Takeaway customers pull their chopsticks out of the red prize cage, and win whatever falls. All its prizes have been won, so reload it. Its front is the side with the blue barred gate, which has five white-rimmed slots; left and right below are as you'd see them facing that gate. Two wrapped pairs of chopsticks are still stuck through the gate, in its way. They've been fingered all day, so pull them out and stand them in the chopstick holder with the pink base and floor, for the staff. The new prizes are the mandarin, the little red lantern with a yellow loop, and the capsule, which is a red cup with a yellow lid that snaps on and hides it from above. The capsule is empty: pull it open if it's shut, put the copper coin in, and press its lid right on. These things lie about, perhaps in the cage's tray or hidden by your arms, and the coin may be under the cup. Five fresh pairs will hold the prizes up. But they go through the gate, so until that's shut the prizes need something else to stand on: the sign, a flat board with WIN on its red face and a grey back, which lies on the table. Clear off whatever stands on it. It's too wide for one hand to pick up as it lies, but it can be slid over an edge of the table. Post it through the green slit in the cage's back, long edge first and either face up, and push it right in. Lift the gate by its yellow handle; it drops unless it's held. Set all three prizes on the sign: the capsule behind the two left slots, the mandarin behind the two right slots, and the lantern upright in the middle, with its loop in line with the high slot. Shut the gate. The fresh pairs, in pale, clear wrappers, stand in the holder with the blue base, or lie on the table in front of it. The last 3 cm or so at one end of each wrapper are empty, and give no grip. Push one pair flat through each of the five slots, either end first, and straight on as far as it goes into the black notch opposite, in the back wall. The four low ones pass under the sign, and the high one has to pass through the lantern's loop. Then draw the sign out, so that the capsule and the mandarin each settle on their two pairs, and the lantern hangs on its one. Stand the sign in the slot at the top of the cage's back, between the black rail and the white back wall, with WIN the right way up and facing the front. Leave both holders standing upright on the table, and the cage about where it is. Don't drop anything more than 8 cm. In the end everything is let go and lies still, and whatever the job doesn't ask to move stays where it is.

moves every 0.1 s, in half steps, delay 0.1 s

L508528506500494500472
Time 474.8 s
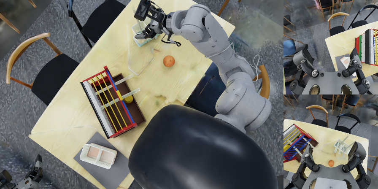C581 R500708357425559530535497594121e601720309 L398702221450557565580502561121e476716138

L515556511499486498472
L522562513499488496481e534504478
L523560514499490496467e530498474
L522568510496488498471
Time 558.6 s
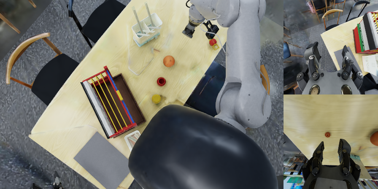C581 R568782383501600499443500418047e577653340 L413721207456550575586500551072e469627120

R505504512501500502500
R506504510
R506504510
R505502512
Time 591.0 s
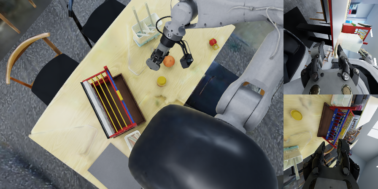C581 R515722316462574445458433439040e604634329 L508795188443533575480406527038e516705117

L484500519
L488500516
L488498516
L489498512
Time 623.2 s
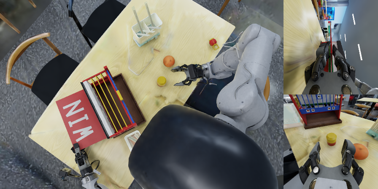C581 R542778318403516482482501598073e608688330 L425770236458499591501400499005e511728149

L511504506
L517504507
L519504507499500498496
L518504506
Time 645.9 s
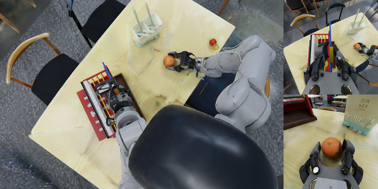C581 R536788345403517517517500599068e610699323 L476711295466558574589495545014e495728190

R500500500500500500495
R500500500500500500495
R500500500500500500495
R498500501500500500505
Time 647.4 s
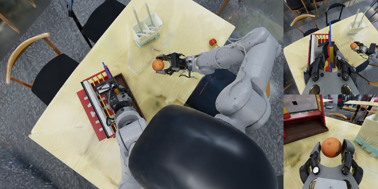C581 R517773332401512496497501600068e611692327 L476711295466558574589495545014e495728190

R436474463500484506500
R436474460500482506500
R436472463499482508500
R434472464499484508500e483522496
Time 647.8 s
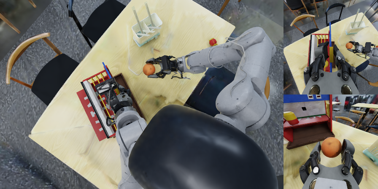C581 R507769326401510486486502599068e608694328 L476711295466558574589495545014e495728190

R436476463500484506500e483524496
R439476463498484507500
R439476460498482507500
R440476467500484506500
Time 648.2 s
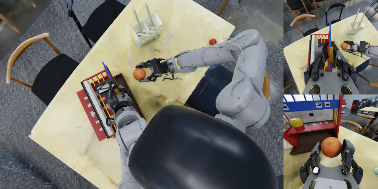C581 R494765317404506472472502596068e603698328 L476711295466558574589495545014e495728190

R459482480501490504500
R467486484501492504500
R471488482500492503500
R470486484500492503500
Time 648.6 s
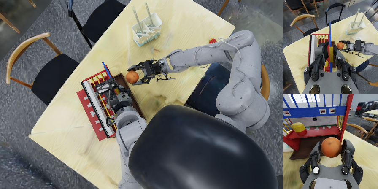C581 R487762313406504466466501594068e599700328 L476711295466558574589495545014e495728190

R475488487500494503500
R478492490
R484494490500496503500
R486494493
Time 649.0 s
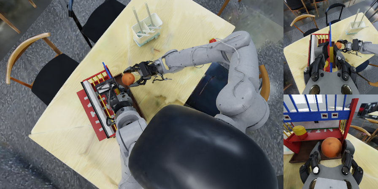C581 R483761310407503462462501593068e596701328 L476711295466558574589495545014e495728190

R488494495500496503500
R488494492
R488492495
R489494494500498500500
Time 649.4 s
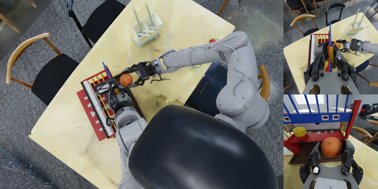C581 R481760309408502461461500592068e595702328 L476711295466558574589495545014e495728190

R492494497
R496494498
R497496500
hold
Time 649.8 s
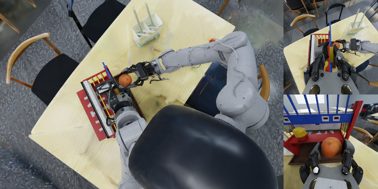C581 R480760309408502460460500592068e593703328 L476711295466558574589495545014e495728190

hold
R475498487
R452498475
R438496469
R438496472
R441496472
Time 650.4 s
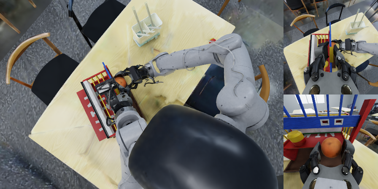C581 R470760304408503460460501592068e588706327 L476711295466558574589495545014e495728190

R444496472
R448498474
R452498475
R468504485
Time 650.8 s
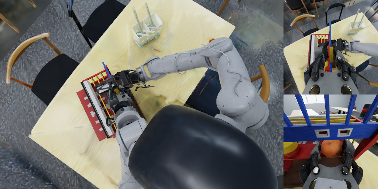C581 R461760299408503460460501592068e582709325 L476711295466558574589495545014e495728190

R483508493
R494506500498500501514
R497502497498500501511
R499500498500500500507
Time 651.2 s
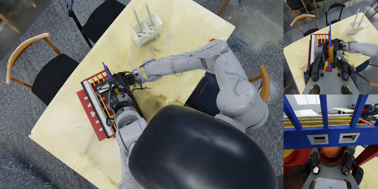C581 R458761298408502460460501592075e579711324 L476711295466558574589495545014e495728190

hold
hold
hold
R520498511
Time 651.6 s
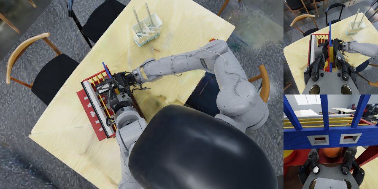C581 R458761298408502460460501592079e580711324 L476711295466558574589495545014e495728190

R541494520
R560498533
R568502536e553484507
R552504526e539490503
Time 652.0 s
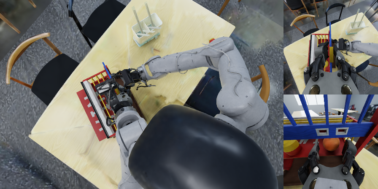C581 R467759303409501459459500591079e586708326 L476711295466558574589495545014e495728190

R554504522506498498500
R564500519510492496500
R564504522512492495500
R567504516516490494500
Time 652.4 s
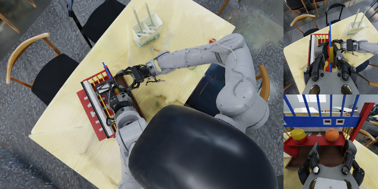C581 R478760307410505457457496590079e594703328 L476711295466558574589495545014e495728190

R573504508520486493500
R572504509520488493500
R570502511522488492495
R574500510522486492495
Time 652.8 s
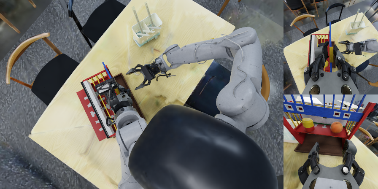C581 R492760307415516450448486584077e602695330 L476711295466558574589495545014e495728190

R569500512522486492500
R570502511522486492500
R573500511523486493500
R570502511520486493500
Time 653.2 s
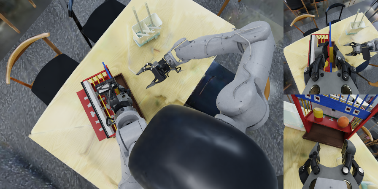C581 R506761309422529445438476575074e609685331 L476711295466558574589495545014e495728190

R570500511520486493495
R573500511522486492495
R569500512522488492500
R569500512522486492500
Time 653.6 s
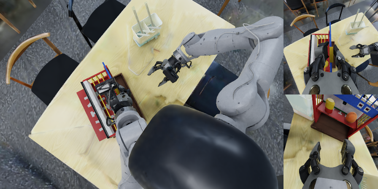C581 R519761311429541442430469564070e615676330 L476711295466558574589495545014e495728190

R573500514523484493500
R566500515520488493500
R567500519522488492500
R571500521525486492500
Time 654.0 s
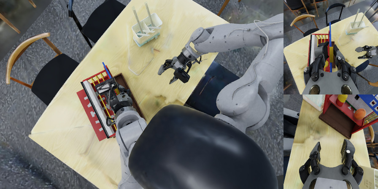C581 R532761313438554443422464551070e620668328 L476711295466558574589495545014e495728190

R562500523520488493500
R559498525520486493495
R566500530525484492495
R556498528520488493500
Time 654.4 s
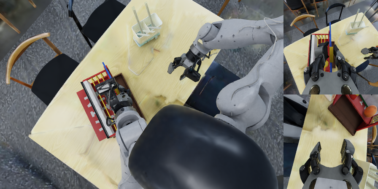C581 R545762318447566446415460535066e623661325 L476711295466558574589495545014e495728190

R554498532520488493500
R560498538523484493500e503458492
R554498535520488493500e499460493
R556500537521488490500
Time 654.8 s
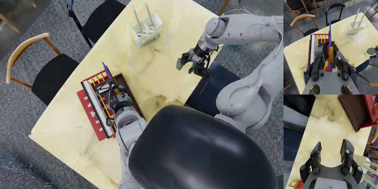C581 R555761325455575452411460521065e625654323 L476711295466558574589495545014e495728190

R558500542523484490500
R549498545520486493500
R548498549520488493500
R550498555522486492500
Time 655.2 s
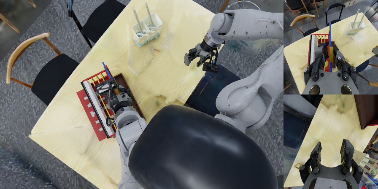C581 R565761333464584460407463506065e626648321 L476711295466558574589495545014e495728190

R547498552522488492500
R546498553522488492500
R550498557522486492500
R546498556520488493500
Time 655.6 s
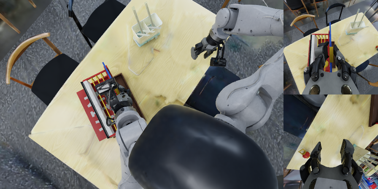C581 R574761344472591470406468491065e626645320 L476711295466558574589495545014e495728190

R547498554522488492500e492476499
R550500557525486492500e489476499
R549500550522486492500
R551510546521486490500
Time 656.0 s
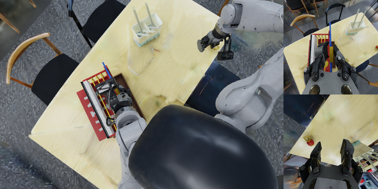C581 R583761354478596483406475477065e625642320 L476711295466558574589495545014e495728190

R555520548523484490500
R547520536519488491500
R548528527519488491500
R546538526520486493500
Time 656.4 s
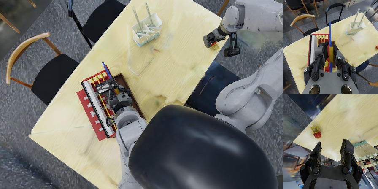C581 R591765363485599497408485464065e624641320 L476711295466558574589495545014e495728190

R547540520518488493500
R528524508509494495500
R522520504507494496500
R521524509510492496500
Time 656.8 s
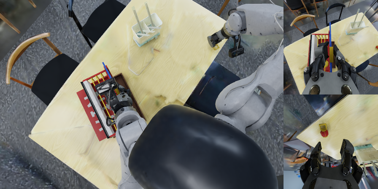C581 R598770366488599506410492457065e624643321 L476711295466558574589495545014e495728190

R524526503509494495500
R520520504507496496500
R517516504505496496500
R515514503503496497500
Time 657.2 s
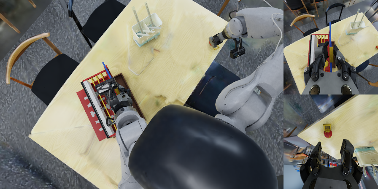C581 R601774368490599511412496453065e624644321 L476711295466558574589495545014e495728190

R513512502503498497500
R513512502503498497500
R511510504504498499500
R513510502503498497500e491500508
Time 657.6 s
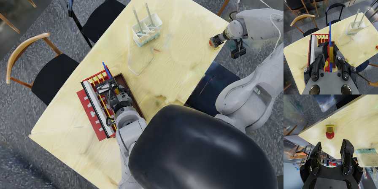C581 R603776369490599514413498451065e623645322 L476711295466558574589495545014e495728190

R510508499e491500508
R506506498
R503504500
hold
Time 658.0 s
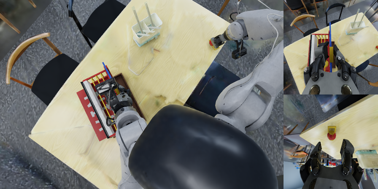C581 R604777369491599514413500451065e623646323 L476711295466558574589495545014e495728190

hold
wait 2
R498524501
R495544504500502500500
R494542502
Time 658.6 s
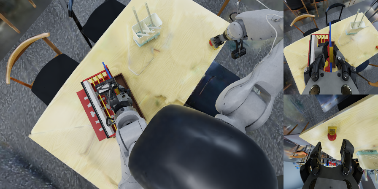C581 R604781369491599514413500451065e622648324 L476711295466558574589495545014e495728190

R494534502499502498500
R497530505
R497528503
R498524501
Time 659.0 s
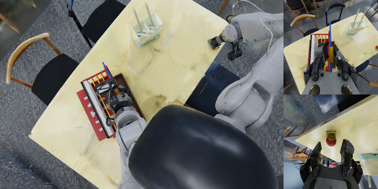C581 R603787370492599514412500452065e622655326 L476711295466558574589495545014e495728190

R498518501
R500516503
R500514503
R500512503
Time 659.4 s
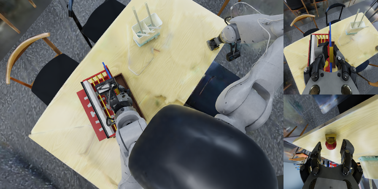C581 R602790370492599514412500452065e622658326 L476711295466558574589495545014e495728190

R500512503
R501512504
R501508502500502500495
R500502500500502500495
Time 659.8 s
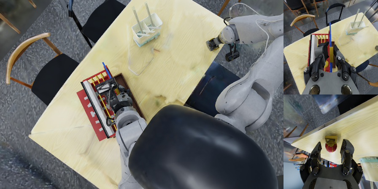C581 R602792370492599514412500452064e622660327 L476711295466558574589495545014e495728190

R500500500502500499490
R501500502502500499490
R500500500500500500490
R501500502500500500490
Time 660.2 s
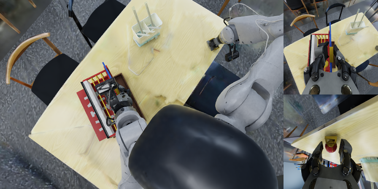C581 R602793371492599514412500453051e621660327 L476711295466558574589495545014e495728190

R500500500500500500490
R500500500500500500490
R500500500500500500490
R502500499500500500490
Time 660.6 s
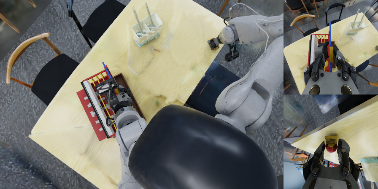C581 R602792371492599514412500453041e621660327 L476711295466558574589495545014e495728190

R500500500500500500495
R500500500500500500495
R500500500500500500495
R500500500500500500505
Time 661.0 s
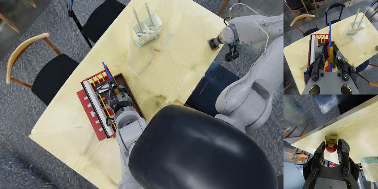C581 R602792371492599514412500453040e622658326 L476711295466558574589495545014e495728190

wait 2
R489462491496504501500
R477426483490508504500
R458434479484512506500
R447464472480516507500
R451486471484512506500
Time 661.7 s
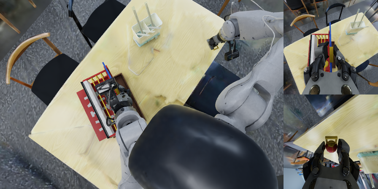C581 R595783365490599503408492461040e622653325 L476711295466558574589495545014e495728190

R449488472484512506500
R443488462477516507500
R448490471482512507500
R448490471482512507500
